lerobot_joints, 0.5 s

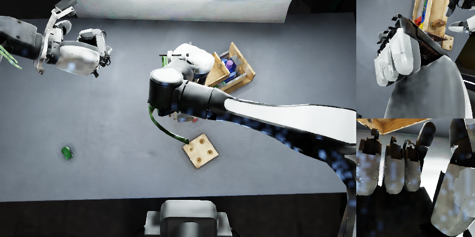R joints -7 -103 78 -55 -90 42, 466 35 163, 22 58 -78, -74 62 25, 23, tips 38 97 69, 40 49 75, 25 72 4, 39 72 -9, 55 69 -26. L joints 7 -68 113 -53 83 -122, 582 250 203, 60 15 -79, -40 -79 -46, 89, tips 21 -129 72, 28 -14 77, 17 -69 6, 32 -69 -7, 46 -70 -20. Camera 155 8 867, 29 2 -96, 0 -100 -2
{"right_j1.pos": -6.7, "right_j2.pos": -102.6, "right_j3.pos": 77.7, "right_j4.pos": -55.0, "right_j5.pos": -89.8, "right_j6.pos": 41.7, "right_grip.pos": 23, "right_thumb_x.pos": 38.2, "right_thumb_y.pos": 96.9, "right_thumb_z.pos": 68.9, "right_index_x.pos": 40.3, "right_index_y.pos": 48.7, "right_index_z.pos": 74.7, "right_middle_x.pos": 25.1, "right_middle_y.pos": 72.3, "right_middle_z.pos": 4.1, "right_ring_x.pos": 39.5, "right_ring_y.pos": 72.3, "right_ring_z.pos": -8.6, "right_little_x.pos": 54.5, "right_little_y.pos": 68.8, "right_little_z.pos": -25.5, "left_j1.pos": 7.4, "left_j2.pos": -67.5, "left_j3.pos": 112.7, "left_j4.pos": -52.6, "left_j5.pos": 83.4, "left_j6.pos": -121.7, "left_grip.pos": 92, "left_thumb_x.pos": 20.9, "left_thumb_y.pos": -128.8, "left_thumb_z.pos": 72.5, "left_index_x.pos": 28.2, "left_index_y.pos": -14.4, "left_index_z.pos": 76.7, "left_middle_x.pos": 17.5, "left_middle_y.pos": -68.8, "left_middle_z.pos": 5.9, "left_ring_x.pos": 31.6, "left_ring_y.pos": -69.0, "left_ring_z.pos": -7.4, "left_little_x.pos": 45.9, "left_little_y.pos": -69.7, "left_little_z.pos": -20.4}

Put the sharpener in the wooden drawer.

{"right_j1.pos": -3.9, "right_j2.pos": -102.1, "right_j3.pos": 78.1, "right_j4.pos": -46.4, "right_j5.pos": -87.0, "right_j6.pos": 45.9, "right_grip.pos": 31, "right_thumb_x.pos": 38.3, "right_thumb_y.pos": 96.4, "right_thumb_z.pos": 68.8, "right_index_x.pos": 40.3, "right_index_y.pos": 49.0, "right_index_z.pos": 74.5, "right_middle_x.pos": 25.0, "right_middle_y.pos": 72.3, "right_middle_z.pos": 4.1, "right_ring_x.pos": 39.5, "right_ring_y.pos": 72.3, "right_ring_z.pos": -8.6, "right_little_x.pos": 54.5, "right_little_y.pos": 68.8, "right_little_z.pos": -25.6, "left_j1.pos": 7.2, "left_j2.pos": -67.8, "left_j3.pos": 113.3, "left_j4.pos": -52.1, "left_j5.pos": 84.1, "left_j6.pos": -122.0, "left_grip.pos": 97, "left_thumb_x.pos": 21.1, "left_thumb_y.pos": -128.5, "left_thumb_z.pos": 72.6, "left_index_x.pos": 28.3, "left_index_y.pos": -14.9, "left_index_z.pos": 76.6, "left_middle_x.pos": 17.4, "left_middle_y.pos": -68.8, "left_middle_z.pos": 5.9, "left_ring_x.pos": 31.6, "left_ring_y.pos": -69.0, "left_ring_z.pos": -7.5, "left_little_x.pos": 45.9, "left_little_y.pos": -69.7, "left_little_z.pos": -20.4}
